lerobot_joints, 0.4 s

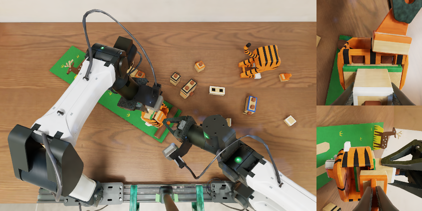R joints 44 59 25 8 -16 -100, 215 3 187, 47 77 -42, 17 39 90, 5. L joints -20 102 86 -76 32 95, 271 64 178, -21 -48 -85, -92 40 0, 31. Camera 65 33 784, 33 -1 -95, -1 -100 0
{"right_j1.pos": 43.9, "right_j2.pos": 58.8, "right_j3.pos": 24.7, "right_j4.pos": 8.2, "right_j5.pos": -15.7, "right_j6.pos": -100.2, "right_grip.pos": 6, "left_j1.pos": -20.0, "left_j2.pos": 102.2, "left_j3.pos": 85.9, "left_j4.pos": -76.4, "left_j5.pos": 32.0, "left_j6.pos": 95.4, "left_grip.pos": 34}

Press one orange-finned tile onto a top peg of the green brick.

{"right_j1.pos": 44.3, "right_j2.pos": 60.2, "right_j3.pos": 23.3, "right_j4.pos": 6.6, "right_j5.pos": -18.9, "right_j6.pos": -100.4, "right_grip.pos": 0, "left_j1.pos": -19.4, "left_j2.pos": 100.9, "left_j3.pos": 89.2, "left_j4.pos": -76.8, "left_j5.pos": 35.1, "left_j6.pos": 95.2, "left_grip.pos": 0}
